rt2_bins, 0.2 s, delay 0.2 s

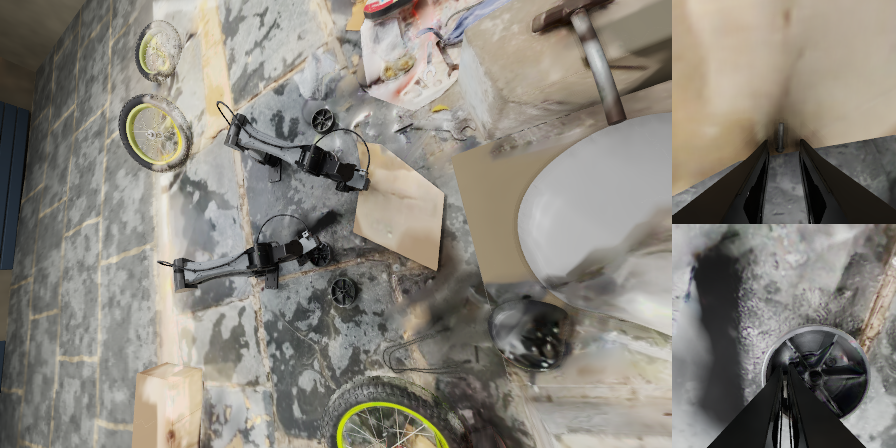R 248 -161 33, 28 19 -94, 52 -85 -1, 8. L 437 79 21, 34 -11 -94, -31 -95 0, 33. Camera 734 -173 842, -44 11 -89, 90 1 -44

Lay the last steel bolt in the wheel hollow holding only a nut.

0 129 128 135 126 128 128 195 128 128 130 128 128 128 255
